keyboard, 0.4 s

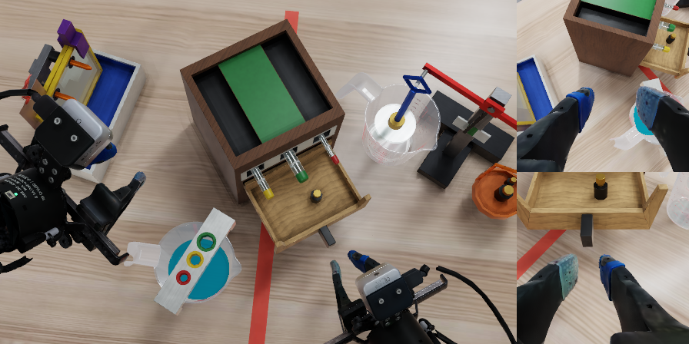R 101 749 114, -42 44 80, 88 -1 47, 17. L -130 588 183, 53 67 51, 70 -1 -71, 35. Camera 818, 0 96 29, 100 0 0

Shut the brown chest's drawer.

R> a7 f2 w10 x17
